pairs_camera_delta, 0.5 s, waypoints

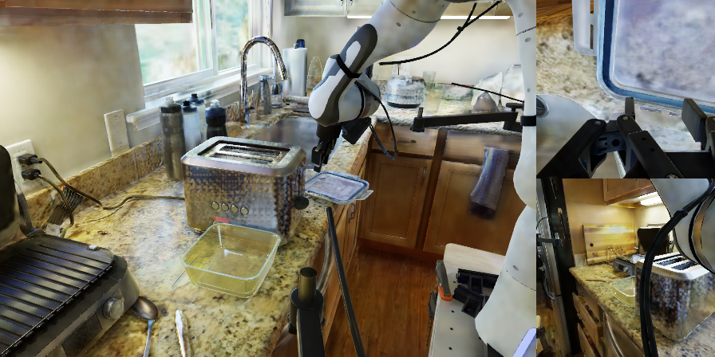R 164 -43 1127, -8 77 63, -53 50 -68, 49. Camera 482, 0 -91 -41

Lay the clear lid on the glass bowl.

position x=+51 y=+56 z=-155 rotation rx=+25.2 ry=-9.3 rz=-11.3 grip=+1
